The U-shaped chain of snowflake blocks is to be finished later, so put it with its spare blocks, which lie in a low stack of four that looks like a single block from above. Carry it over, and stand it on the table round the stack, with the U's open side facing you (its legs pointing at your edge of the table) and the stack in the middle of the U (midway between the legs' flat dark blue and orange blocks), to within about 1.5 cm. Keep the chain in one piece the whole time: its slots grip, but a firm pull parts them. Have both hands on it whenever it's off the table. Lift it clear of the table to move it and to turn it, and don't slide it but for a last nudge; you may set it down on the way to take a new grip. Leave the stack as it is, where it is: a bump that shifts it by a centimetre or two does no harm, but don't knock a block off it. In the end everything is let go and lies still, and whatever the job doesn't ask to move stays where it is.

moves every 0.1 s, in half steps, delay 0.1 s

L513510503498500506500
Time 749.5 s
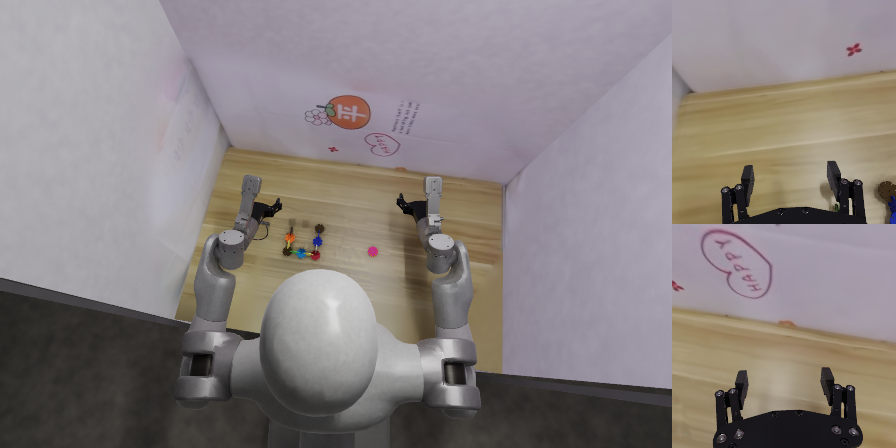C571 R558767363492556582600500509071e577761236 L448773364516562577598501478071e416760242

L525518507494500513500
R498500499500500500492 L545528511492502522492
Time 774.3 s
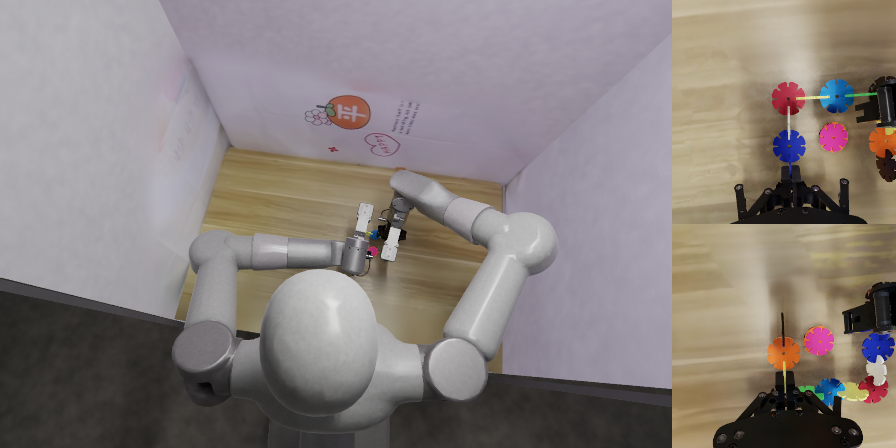C571 R543805336496597474402500519001e589693306 L517805331506595530598499482001e436730309

R500502500500488500500 L503502493500490500500e517478514
R499502502500490500500e499510502 L503500497502490501500e517478514
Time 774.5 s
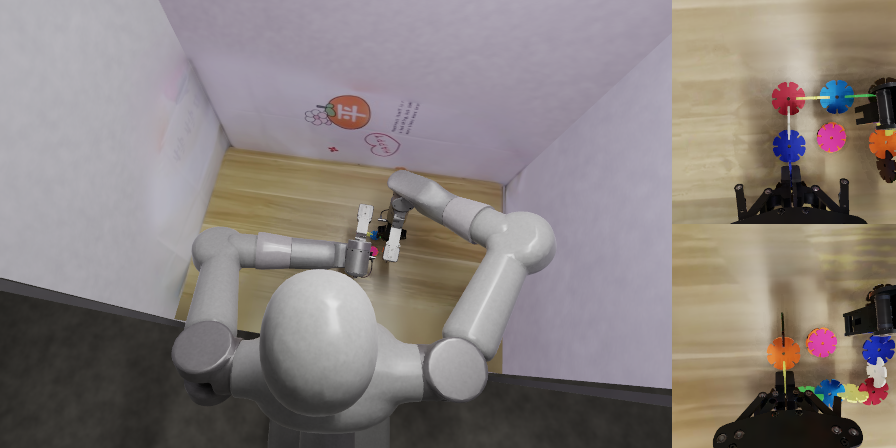C571 R543805336497597474401501514001e588694306 L518805330505596529599499487001e437728310

R500502500500490500500e500512500 L504500498502490501500
L503500500502494501500
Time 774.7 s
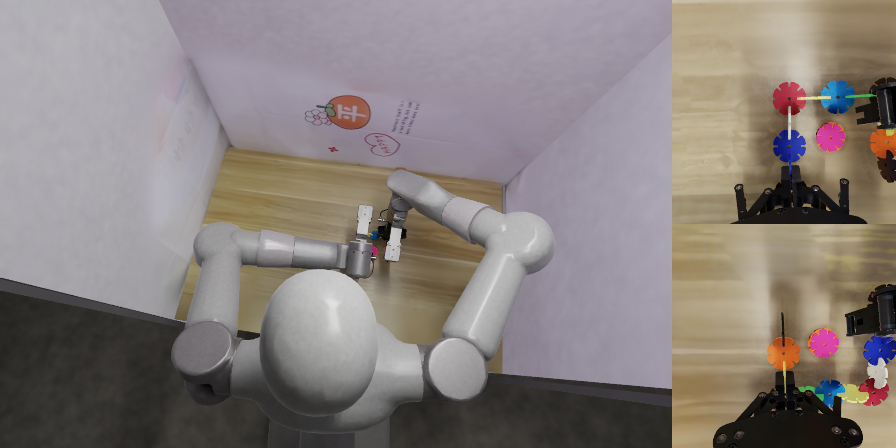C571 R543805337498597474401501510001e588694306 L518805329504595530600499490001e439727311

L500502500
hold
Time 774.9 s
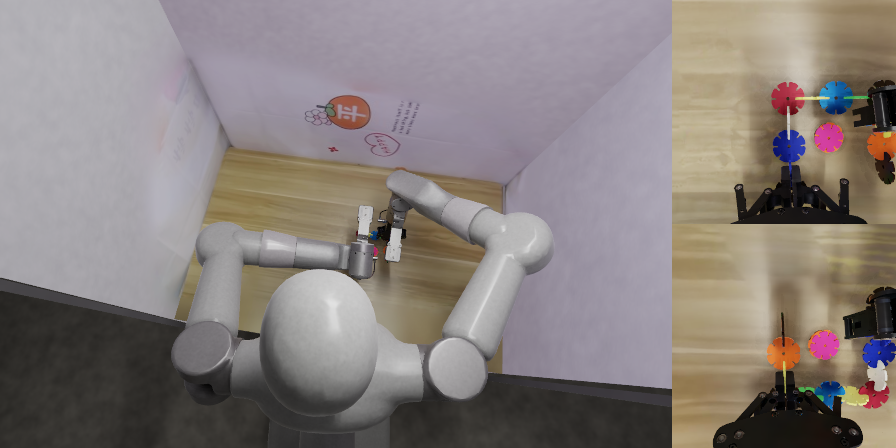C571 R543805336498597474400501510001e588695306 L519805329504595530600499491001e439726311

hold
hold
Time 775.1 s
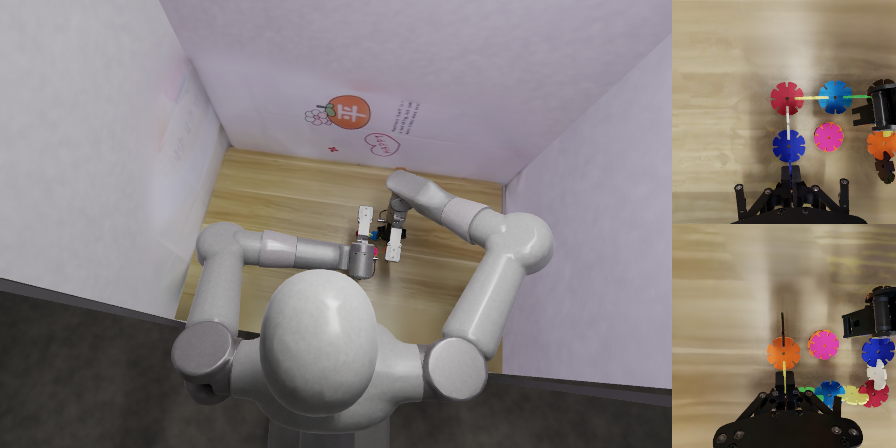C571 R543805336498597474400501510001e588695306 L518805329503595530600499491001e440726311

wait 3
R499510502 L499508502
R499516502 L499514502
R499516502 L500516500
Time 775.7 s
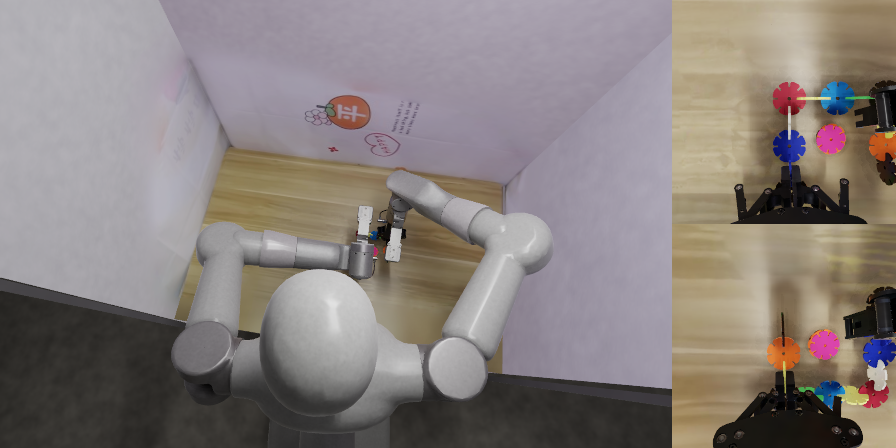C571 R543807337498597474400501510001e588696306 L518807330503595531600500491001e440727311

R499512502 L500514500
R500512500 L500514500e505492504
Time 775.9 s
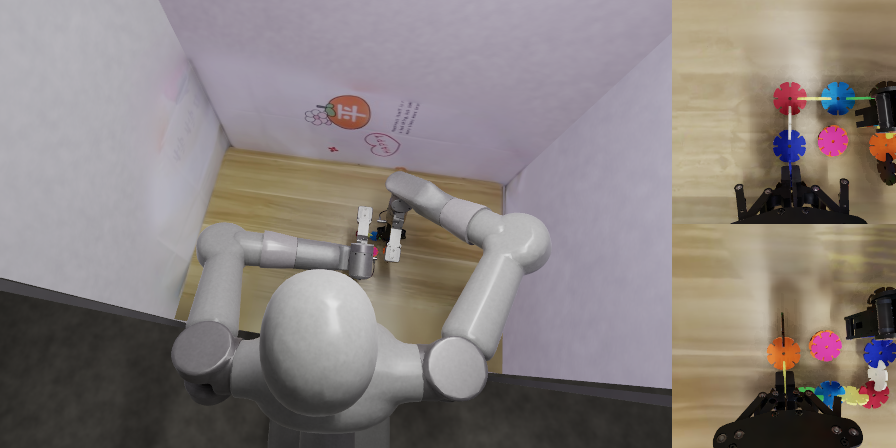C571 R543808337498597474400501510001e588696306 L518808330503595531600500492001e440727311

R498514499 L501514498e506492505
R497516500 L500512503
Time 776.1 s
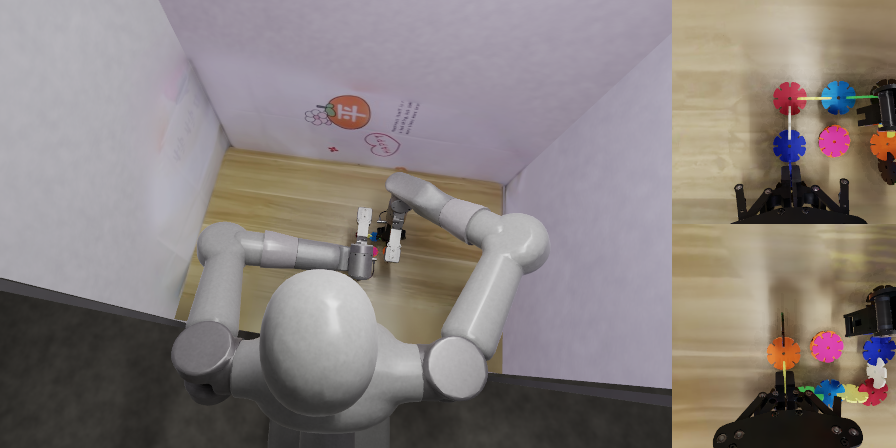C571 R543809337498597474400500510001e587697307 L518809330503595530600500491001e440726311

R497510500 L500510500
R498504499 L501504498
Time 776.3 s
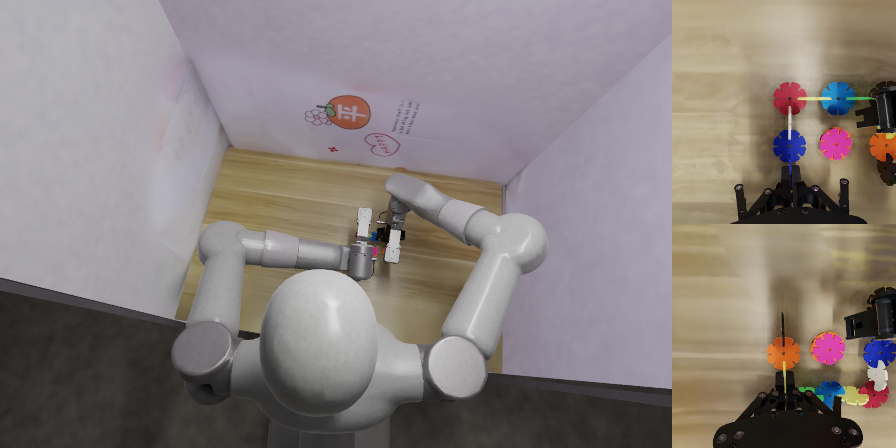C571 R543810337498597474400501510001e587698307 L518810330503595531600500491001e441726311

hold
hold
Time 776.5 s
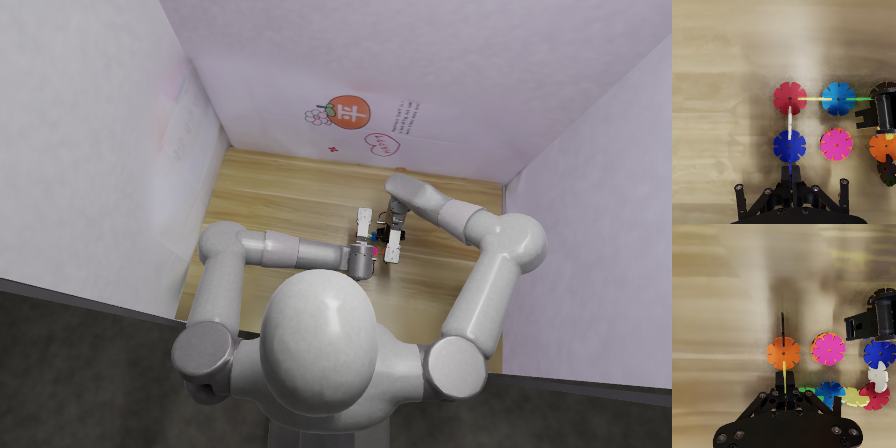C571 R543810337498597474400501510001e587698307 L518810330503595531600500491001e441726311

hold
R499502502500500500522 L501502498500500500522
R500500500500500500522 L501502498500500500522
R500500500500500500516 L500502500500500500516
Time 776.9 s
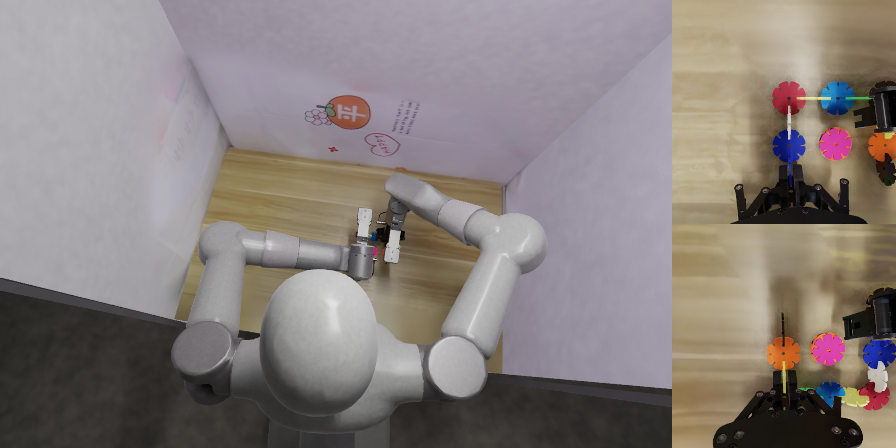C571 R543810337498597474400500510019e587698307 L518811330503595530600500491019e441726311

hold
hold
